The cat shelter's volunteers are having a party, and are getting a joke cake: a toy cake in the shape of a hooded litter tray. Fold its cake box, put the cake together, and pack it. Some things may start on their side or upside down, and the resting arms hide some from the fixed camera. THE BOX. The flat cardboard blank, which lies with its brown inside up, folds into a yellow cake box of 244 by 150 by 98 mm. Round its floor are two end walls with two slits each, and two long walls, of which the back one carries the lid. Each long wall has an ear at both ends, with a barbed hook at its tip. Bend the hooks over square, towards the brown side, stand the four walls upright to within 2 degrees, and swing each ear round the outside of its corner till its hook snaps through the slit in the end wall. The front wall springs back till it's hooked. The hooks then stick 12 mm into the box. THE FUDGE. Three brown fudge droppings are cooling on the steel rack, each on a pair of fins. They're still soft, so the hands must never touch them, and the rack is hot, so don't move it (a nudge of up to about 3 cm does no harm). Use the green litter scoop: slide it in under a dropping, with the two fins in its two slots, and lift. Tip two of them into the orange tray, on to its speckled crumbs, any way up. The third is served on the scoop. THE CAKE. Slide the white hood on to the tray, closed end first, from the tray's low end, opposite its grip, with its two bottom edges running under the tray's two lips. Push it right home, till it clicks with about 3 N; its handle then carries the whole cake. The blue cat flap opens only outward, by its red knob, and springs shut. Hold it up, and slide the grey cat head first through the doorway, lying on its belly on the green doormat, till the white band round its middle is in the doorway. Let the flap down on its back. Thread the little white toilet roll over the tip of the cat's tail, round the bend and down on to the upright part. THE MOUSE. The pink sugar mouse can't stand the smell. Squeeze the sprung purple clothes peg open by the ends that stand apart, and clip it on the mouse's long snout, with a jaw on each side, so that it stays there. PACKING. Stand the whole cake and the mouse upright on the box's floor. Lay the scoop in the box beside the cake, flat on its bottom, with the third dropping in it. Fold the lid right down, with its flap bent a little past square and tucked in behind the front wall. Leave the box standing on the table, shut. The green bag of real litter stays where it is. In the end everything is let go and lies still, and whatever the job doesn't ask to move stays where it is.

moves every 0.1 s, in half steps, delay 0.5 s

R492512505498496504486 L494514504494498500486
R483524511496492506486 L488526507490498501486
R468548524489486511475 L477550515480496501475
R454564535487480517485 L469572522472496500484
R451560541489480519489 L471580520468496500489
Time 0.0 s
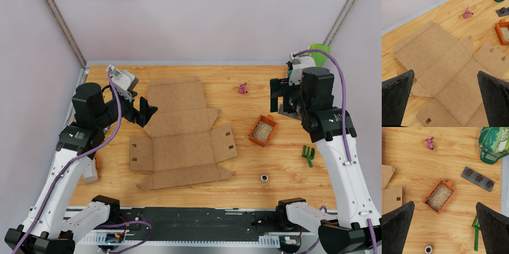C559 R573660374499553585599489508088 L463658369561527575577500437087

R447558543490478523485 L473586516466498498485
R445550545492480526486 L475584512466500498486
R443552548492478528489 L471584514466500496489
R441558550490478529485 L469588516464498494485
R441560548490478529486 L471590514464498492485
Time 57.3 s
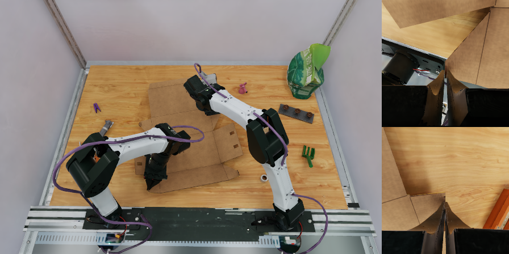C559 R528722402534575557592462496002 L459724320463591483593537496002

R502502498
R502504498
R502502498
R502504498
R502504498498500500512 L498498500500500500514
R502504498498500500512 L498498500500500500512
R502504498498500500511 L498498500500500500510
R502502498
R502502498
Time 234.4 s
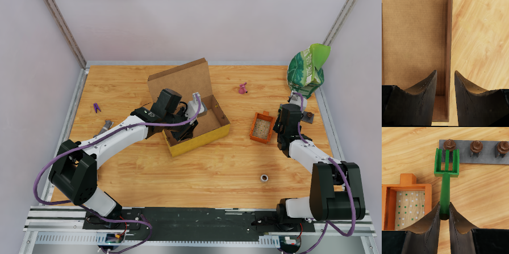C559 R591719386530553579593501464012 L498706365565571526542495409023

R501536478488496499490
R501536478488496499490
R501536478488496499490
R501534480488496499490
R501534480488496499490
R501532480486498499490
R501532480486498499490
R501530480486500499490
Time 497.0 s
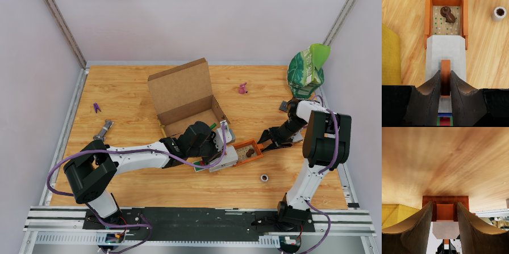C559 R568735363460590486531499405036 L526714349579555527533500406012

L518498505
L518498505
L518498507
L514498505
L512498505
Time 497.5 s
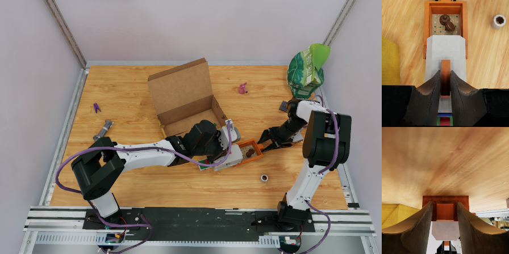C559 R568734363460591486531499405036 L531714350579554527532500405012

L508498503
L508498503
L506498502
L504498502
L504498502
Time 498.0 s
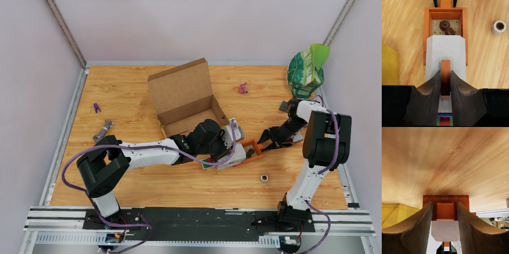C559 R568734363460591486531500405036 L534714351580554527532500405012

L504498502
hold
hold
hold
hold
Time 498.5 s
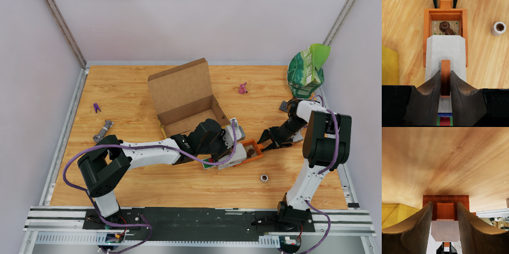C559 R568734363460591486531500405036 L534714351580554527532500405012

hold
hold
hold
hold
L502500500500502498490
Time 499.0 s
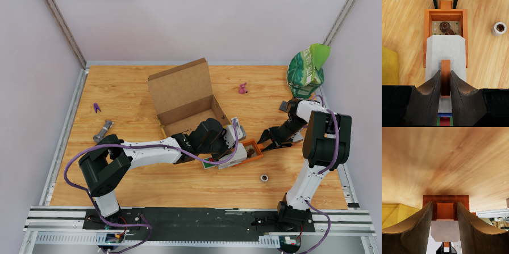C559 R568734363460591486531500405036 L535714351579555527532500405012

L506500502
L514502505502502496490
L523502510502500494490
L531502512502500494490
L539502513502500494490
L541502515
R496498496 L545502515
R487494489496502504500 L547502513
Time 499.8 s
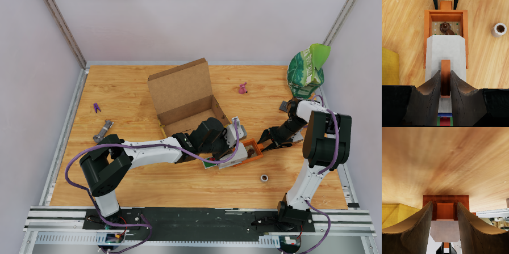C559 R568734363460591486531500405036 L536714352579555527533500405012

R479492485494502506500 L549502511502502494490
R471492480489502509500 L544504509502502494490
R464492474487502513500 L542504507503502492490
R456490467485502517500 L544504507503502492490
R454490465483502519500 L542506505503502490490
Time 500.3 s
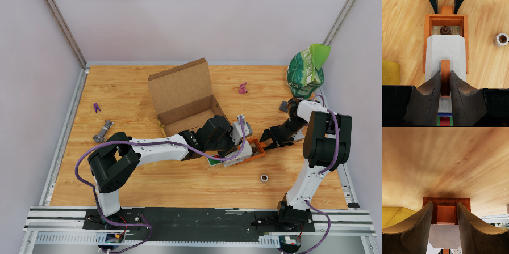C559 R571735365464593490531502405036 L541713355579555528533500406012

R452490465483502519500 L544506505505504490490
R452488465483500519500 L538506504505504490490
R458488469485500517500 L534500504503504492490
R464488472485502515500 L532498504502502494490
R473490476487502511500 L526496502502502494490
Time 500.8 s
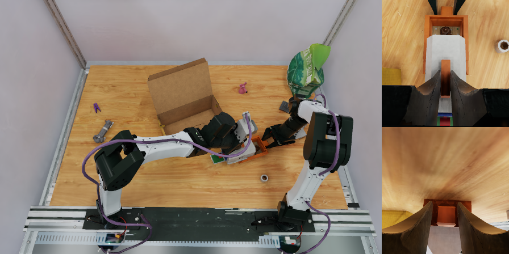C559 R572736366468595493531504405036 L545713356578556528534500406012

R485494483490502507500 L518496501
R485494483490502507500 L514494501
R485492483490502507500 L512496501
R485494483490502507500 L512496499
R485494483490502505500 L512494499
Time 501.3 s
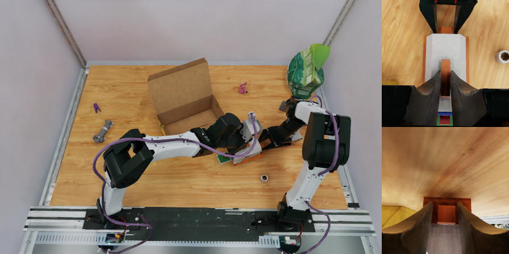C559 R568735364463592490532503405036 L549715357579555528533500406012

R485494483490502507500 L510496499
R485494483490502507500 L510496499
R487494483492500505500 L510496499
R487494485492500505500 L510496501
R489494485492500505500 L510496501
R489494485492500505500 L510496499
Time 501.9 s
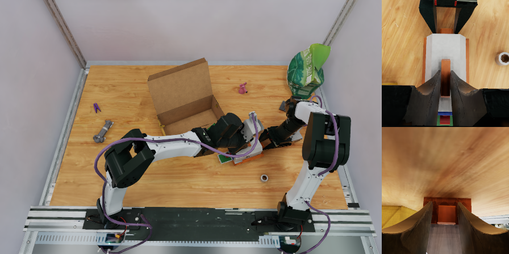C559 R568735364463592490531502405036 L550715358579555528534500406012

R489496487492500503500 L508496499
R489496487492500503500 L508496499
R489496487492500503500 L508496501
R489496487492500503500 L508496501
R491496487492500503500 L508494499
R491496487492500503500 L508496499
R491496487492500503500 L508496499
R491496487492500503500 L508496501
R491496487492500503500 L508496499
R494498494494500504500 L504498500
R500500500494500504500 L500500500
R504500500494500504500
R506498500494500504500
R514492503
R520486507
R526472508 L502500500502504496517
R525464510 L500500500502504496517
R524468508 L500500500500502498515
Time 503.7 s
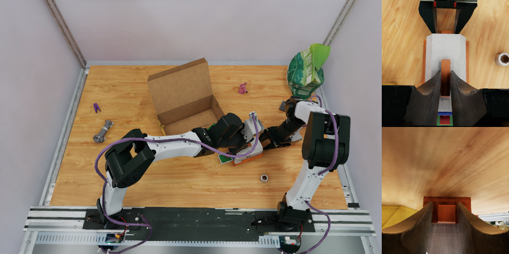C559 R567735364462592488531501405036 L550715358579554528534500406012

R529474512
R533480516506500498500
R537484520510500495500
R538484525512500493500
R538488525512498493500
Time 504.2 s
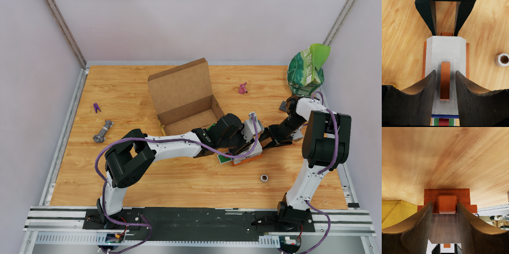C559 R567730363459590484531497405036 L551715357580553528533500406027

R538486525514498493500
R540486527514498493500
R538492525514498493500
R536496524515498491500
R535502524515498491500
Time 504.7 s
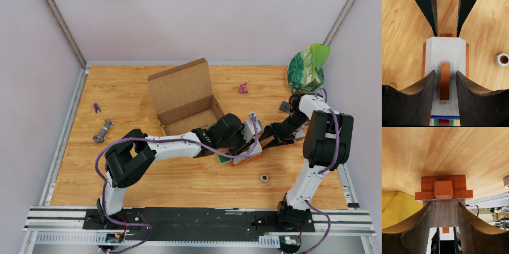C559 R568726362457588481531494405036 L551715357580553528533500406027

R535504524515498491500
R535504524517498491500
R534504526517498491500
R534504526517500491500
R534504526517500491500
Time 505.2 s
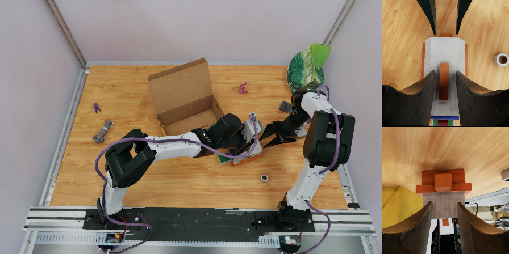C559 R569724363457588480531494405036 L551715357580553527532499405027

R534504526517500491500
R534504526517500491500
R534504526517500491500
R533504524517498491500
R525506522515498491500
R515506517510496493500
R509504511509496493500
R509504511506496494500
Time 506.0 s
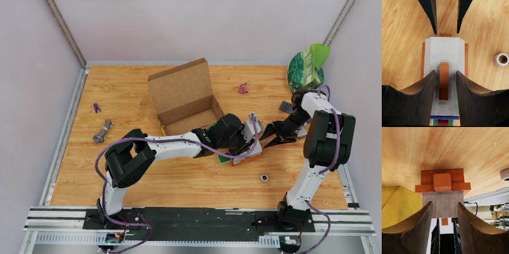C559 R570724363456588481530494405036 L551715357580553527532499405027

R509504509506498494500
R507504509506498494500
R507504509504498494500
R507504509504498494500
R508504507504498494500
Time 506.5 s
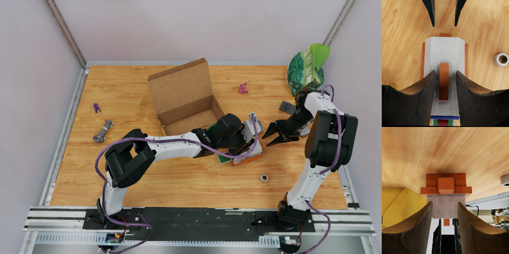C559 R572724364458589484530498405036 L551715357580553527532499405027

R508504507504498494500
R508504507504498494500
R508504507504498494500
R508504507504498494500
R506504506504498494500
R504502506
R502500504
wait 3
L498492498
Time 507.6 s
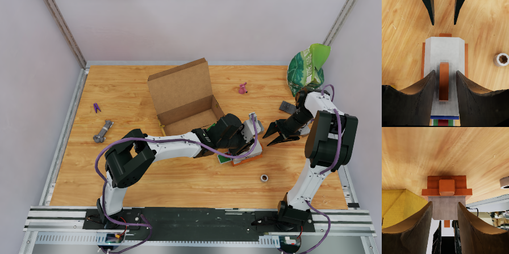C559 R573724365460590485531498405036 L551715357580553527532499405027

L496486498
L490468495
L484454495
L480440493
L478426493
L476420494
L474418498504498496500
L456402503504494494505
L435386508507490492505
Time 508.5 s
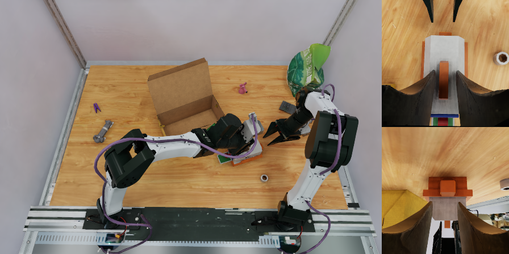C559 R573724366460591486531499405036 L550715357580554527532499405027

L405380512507484492508
L383386512507480492505
L379418510504480496507
L387448509504480498505
L395472507502482500500
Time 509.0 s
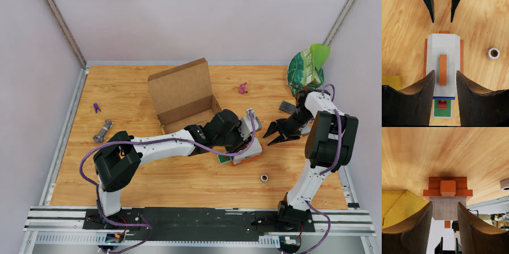C559 R573724366460591486531499405036 L546704355580553527533500405029

L426492505500486504500
L426490505500486502500
L421484507502486500500
L403484506502484498500
L423480507504486498500
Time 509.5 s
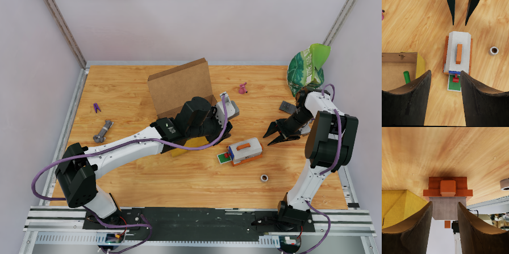C559 R573724366460591486531499405036 L525684357581545539542502409039

L427478507504486496508
L428488503504488498508
L409500506502486498506
L426496505502488498500
L428492501502490496500
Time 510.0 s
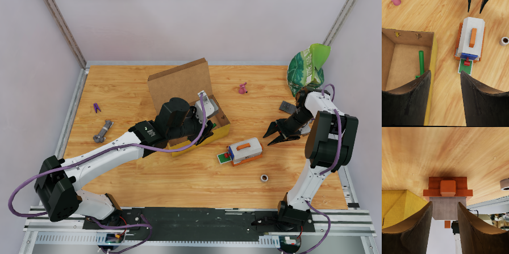C559 R573724366460591486531499405036 L510682359577544547551502414039

L430496497502492496500
L416506499502490498500
L432504500500492498500
L434502498502492498508
L434508496500494498508
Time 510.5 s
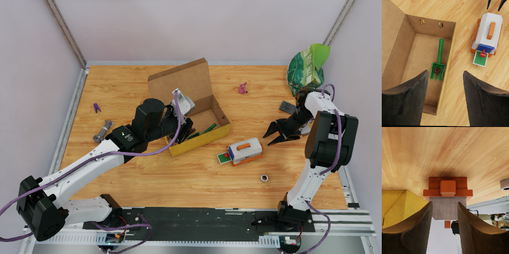C559 R573724366460591486531499405036 L496679361573539556559504419047

L418518499500492498506
L436512498500494498500
L440512496500496498505
L440516492500498498505
L424524495498494496500
